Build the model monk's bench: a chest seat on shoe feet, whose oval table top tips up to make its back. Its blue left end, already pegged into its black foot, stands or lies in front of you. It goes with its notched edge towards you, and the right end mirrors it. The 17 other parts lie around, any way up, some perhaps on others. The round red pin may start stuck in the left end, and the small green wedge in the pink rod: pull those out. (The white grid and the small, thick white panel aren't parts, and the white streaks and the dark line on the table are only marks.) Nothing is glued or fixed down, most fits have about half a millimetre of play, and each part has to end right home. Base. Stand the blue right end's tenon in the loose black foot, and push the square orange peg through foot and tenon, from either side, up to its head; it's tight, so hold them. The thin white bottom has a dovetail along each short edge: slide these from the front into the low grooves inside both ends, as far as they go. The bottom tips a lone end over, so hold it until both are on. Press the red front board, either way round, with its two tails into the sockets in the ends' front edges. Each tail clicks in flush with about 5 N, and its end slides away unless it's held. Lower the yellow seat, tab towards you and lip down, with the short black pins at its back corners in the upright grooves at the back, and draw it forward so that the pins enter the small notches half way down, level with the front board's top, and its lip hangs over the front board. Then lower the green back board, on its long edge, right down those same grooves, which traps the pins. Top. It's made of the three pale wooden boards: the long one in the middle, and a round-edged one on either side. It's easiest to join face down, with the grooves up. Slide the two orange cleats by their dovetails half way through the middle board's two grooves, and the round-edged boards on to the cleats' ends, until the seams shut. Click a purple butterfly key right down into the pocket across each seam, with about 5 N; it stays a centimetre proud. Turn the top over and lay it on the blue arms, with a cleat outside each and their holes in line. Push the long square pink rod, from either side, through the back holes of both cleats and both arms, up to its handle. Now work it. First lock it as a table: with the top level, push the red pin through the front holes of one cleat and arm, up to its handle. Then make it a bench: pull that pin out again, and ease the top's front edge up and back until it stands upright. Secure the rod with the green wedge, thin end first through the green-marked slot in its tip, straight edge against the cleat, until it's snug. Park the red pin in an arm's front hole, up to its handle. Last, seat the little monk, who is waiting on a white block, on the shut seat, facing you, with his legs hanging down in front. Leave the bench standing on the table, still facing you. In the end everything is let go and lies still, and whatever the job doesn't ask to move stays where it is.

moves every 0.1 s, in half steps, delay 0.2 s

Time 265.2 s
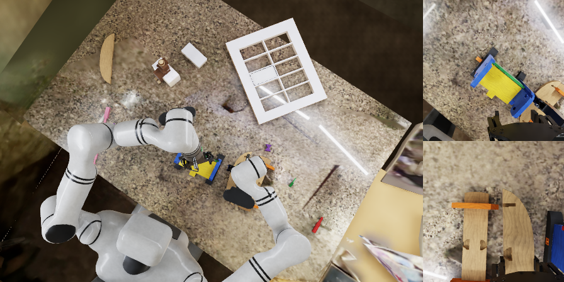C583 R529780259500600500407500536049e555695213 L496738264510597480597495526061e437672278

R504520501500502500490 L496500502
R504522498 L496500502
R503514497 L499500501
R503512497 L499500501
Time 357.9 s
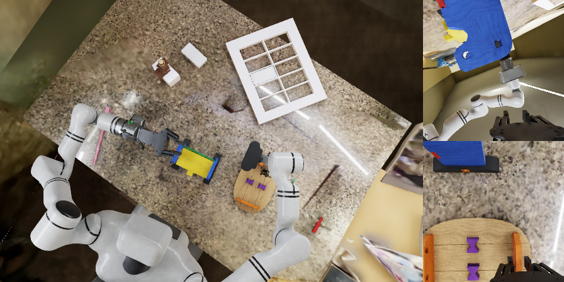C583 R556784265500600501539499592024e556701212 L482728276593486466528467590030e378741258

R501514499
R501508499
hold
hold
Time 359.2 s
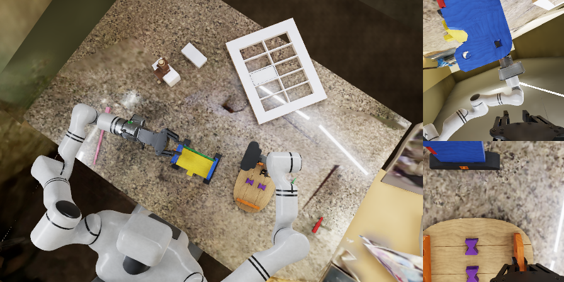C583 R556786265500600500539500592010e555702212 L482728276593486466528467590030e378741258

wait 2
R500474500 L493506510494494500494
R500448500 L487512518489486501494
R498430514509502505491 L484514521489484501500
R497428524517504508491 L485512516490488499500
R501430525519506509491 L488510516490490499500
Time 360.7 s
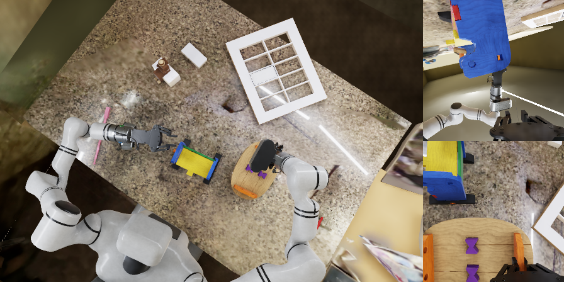C583 R554756277489596526546481587010e561691204 L476733283598483486511483598025e373744246

R493456529516504506491 L489506509494492500500
R491446535517506508491 L488508513493490499500
R487434545523506510491 L487510515492490500500
R490454529516502506491 L492506512494492500500
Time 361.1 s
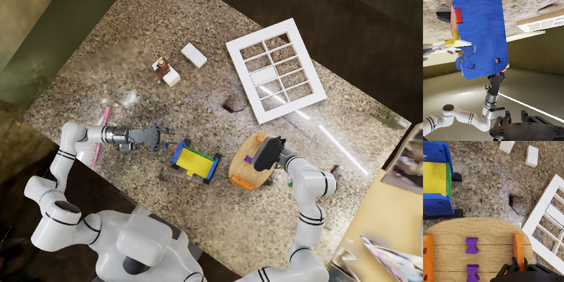C583 R552746283486591538550474583010e562689202 L474734285598483493505487599025e372745242

R489458528516502506491 L491506510494492500500
R484446536519504509491 L489508512492490500500
R480434544525506511491 L487510515492490500500
R487458526516504506491e501510499 L492508509494494500500
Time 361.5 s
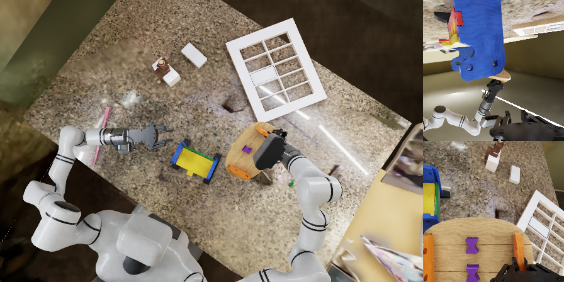C583 R550736290482585549553466577010e563688201 L472736288599483500499492600025e371745238

R476466527517502508491e501518499 L491508510494492500500e507508480
R461468535520502510491 L488510513492490500500e506508473
R454458539523500513491 L488512513490488499500
R448470537525500511491 L487512515492488500500
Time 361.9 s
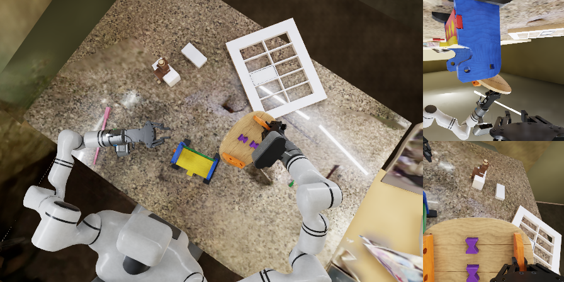C583 R546727296479576561558459571010e563690200 L470738290598484507493497600025e371746234

R440480537525500511491 L487512515492488500500
R433486536525498511491 L487512515492490500500
R460490523516498506491 L492508509494494500500
R459494519516498506491 L492508509494492500500
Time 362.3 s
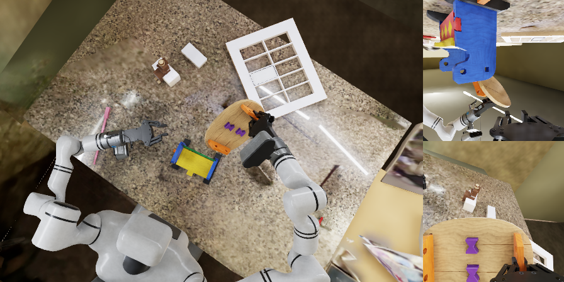C583 R535721304474563573562453563010e564696198 L468740293597484516485503599025e371747229

R446492530523502510491 L489510512492490500500
R429494531525498511491 L485514514490490499500
R432494528526498510491 L485514514490488499500
R433492526528500511491 L487512515490488499500
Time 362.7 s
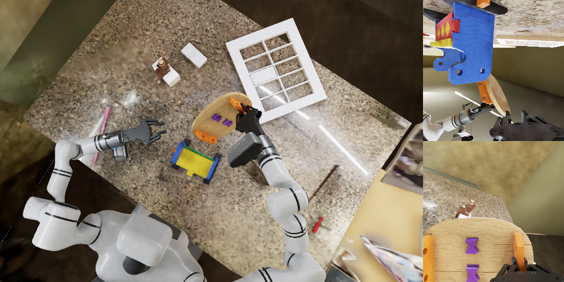C583 R525720309471551581564448556010e563704198 L466742295596485522479508597025e371747226

R436494523525498511491 L488510513492490500500
R458496514515498508491 L492508509496494502500
R467492510512500508491 L493508505496496502500
R468490512513500506491 L495508506494494500500
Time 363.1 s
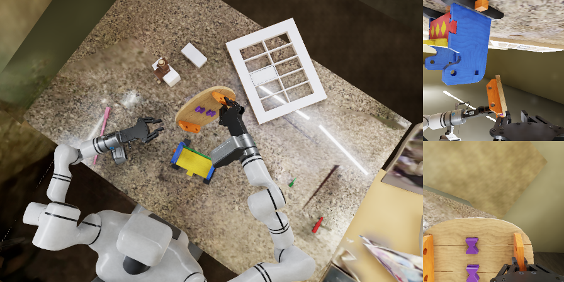C583 R513720314468536588567443548010e560716198 L463744298594487530472514595025e371747222

R465492509513498506491 L493506507496494499500
R474492509510500507491e476538506 L495504506
R478492507509500505491e478534504 L495504506497496500500
R479494505509498505491 L496502504
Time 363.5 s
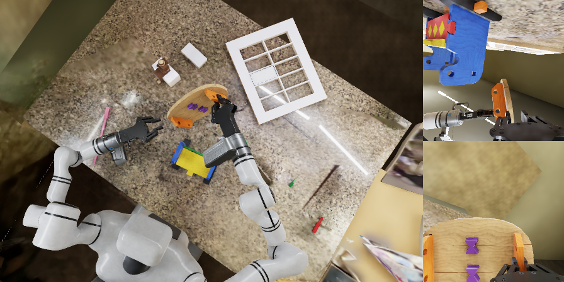C583 R507719316467528590569442543010e557722199 L462745299593488533469517594025e371747220

R482492505507498504491 L496504502
R485494505507500504491 L496504502497498500500
R485492505507500504491 L497504503
R485492502506500505491 L497502503497498500500
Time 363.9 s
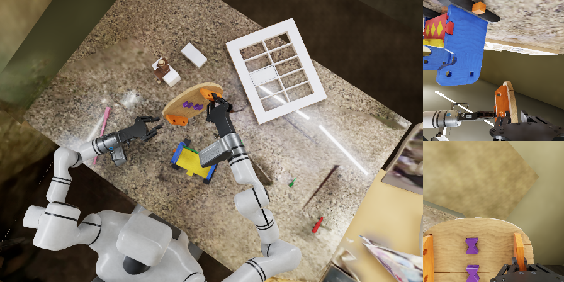C583 R504719317466523591570442541010e553727200 L461745300593488535467518593025e371747219

R490490502
R494492500
R497492500
R497492500
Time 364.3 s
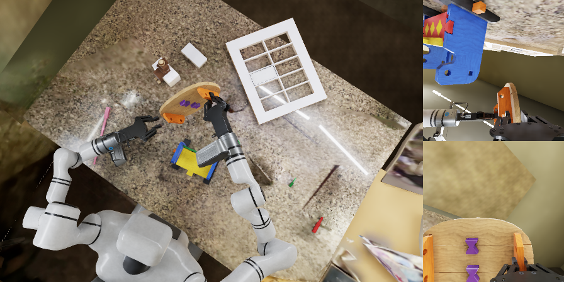C583 R502719318466521592571442539010e552729200 L461745301592488536466519592025e371746219

R499492501
R499492501
R499496501
hold
R500496500
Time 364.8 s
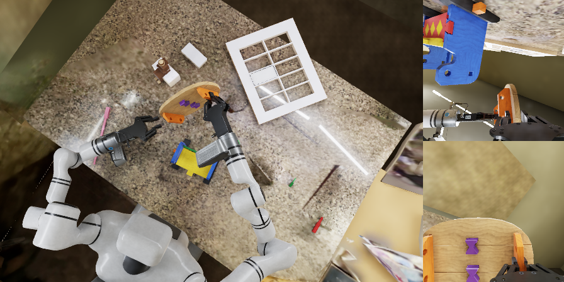C583 R502719318466520592571442539010e551729200 L461746301592489536466520592025e371746219

R500496500
R500496500
R500496500
R500496500
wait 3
L504502504
L509502508500502500500
L512500508
L512498508501504499500
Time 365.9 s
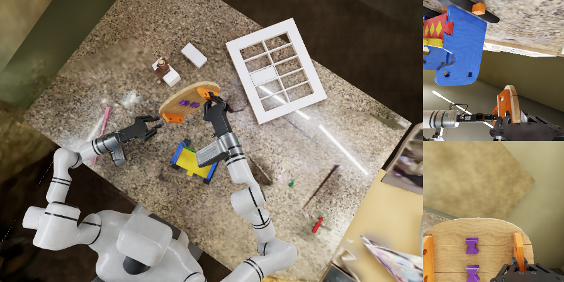C583 R502718318466520592571442539010e551729200 L461746301593489536466520592025e371746219

L510500509
L509498508503504500500
L509496508503504500500
L510496509501504499500
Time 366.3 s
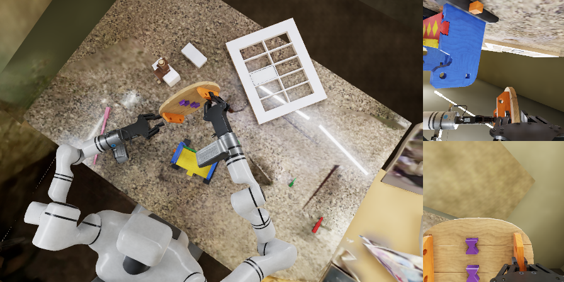C583 R502718318466520592571442539010e551729200 L463747303593489534468520593025e372747223

L509496508
L510496507
L513494506
L512496505
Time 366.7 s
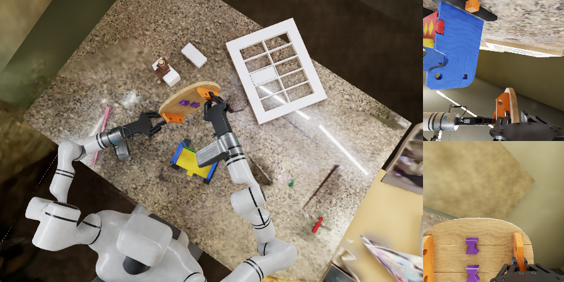C583 R502718318466520592571442539010e551729200 L465747304594488532470519593025e372748226

L514496502
L516496503
L516494503
L514494505
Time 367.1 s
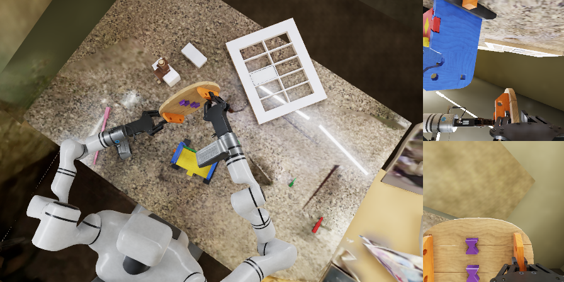C583 R502718318466520592571442539010e551729200 L467746305594488533470519593025e373748227

L514496505
L513496504
L507496501
L503496500
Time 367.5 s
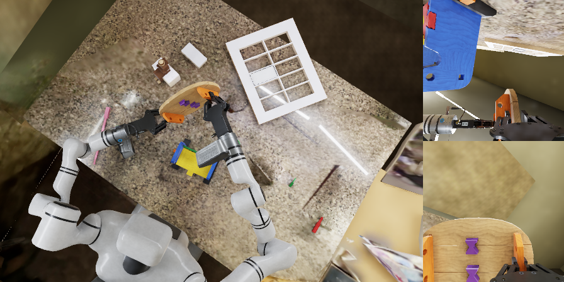C583 R502718318466520592571442539010e551729200 L469746306594488533470519593025e374748228

L503498500
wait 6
L501498499500502500475
L500498500500502500475
L500500500500500500487
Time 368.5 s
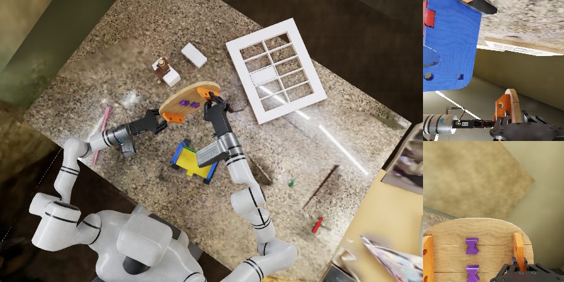C583 R502718318466520592571442539010e551729200 L470746306594488532470519594019e374749229

L499500499500500500490
L499500499500500500490
L499500499500500500490
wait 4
R500500500500500500514
R500500500500500500513
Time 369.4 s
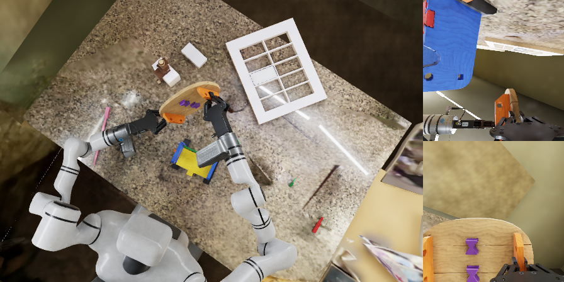C583 R502718318466520592572442539010e551729200 L470746306594488532471519594011e374749229

R500500500500500500510
R500506500
R500506500
R500506500
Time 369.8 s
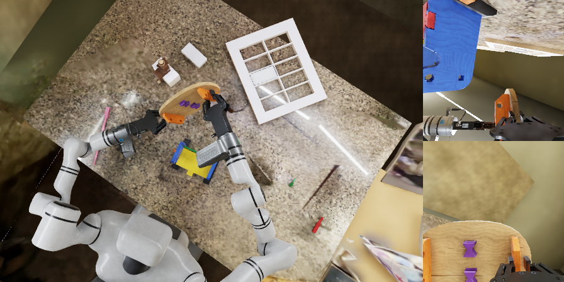C583 R502717318466519592572442539021e552729199 L470746306594488532470519594011e374749229

R500506500
R500504500
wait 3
R507498480 L491502522
R516492458 L481504542503498500490
R514494469 L468496539517492508490
R509500490 L464484516528488514490
R503502497 L456476501532486515490
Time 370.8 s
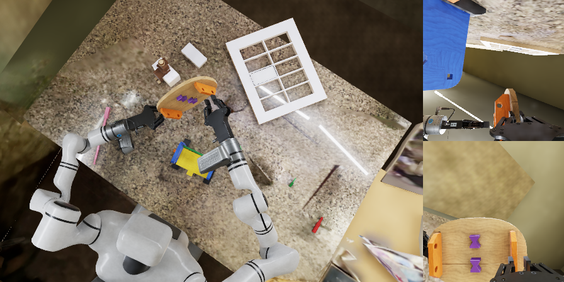C583 R503717313465519592571442539021e553730197 L467746311594488533469516594011e374748231

L449474497532484515490
R501500496 L450474487532486515490
R501498496 L451472480531488517490
L460474470531490517490
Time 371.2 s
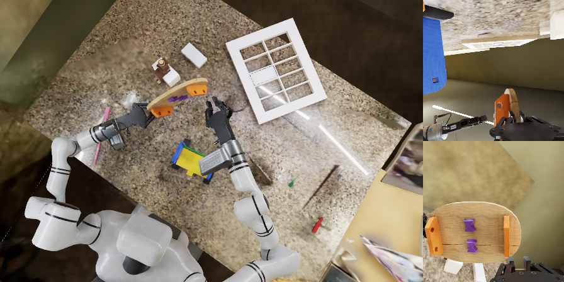C583 R504717312466519592571442539021e554729196 L459740311591489539460491591011e372747226

R501500499 L465476464532490518490e507498444
R500500497 L474480458531492520490e514498443
R501500496 L478482456531494520490
R503498497 L480484450531494520490
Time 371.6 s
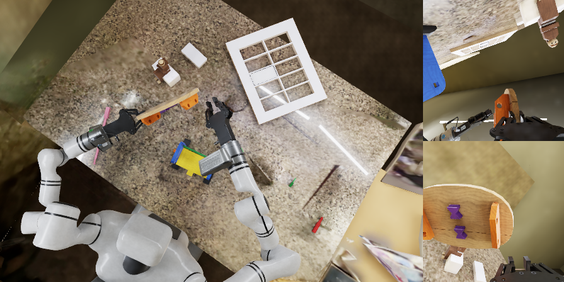C583 R504717312466519592571442539021e554729195 L451734305590490542457464583011e371745216

R503498497 L480484450531494520490
L483482450529496518490
R500500497 L483482453529496518490
L486482453532498518490
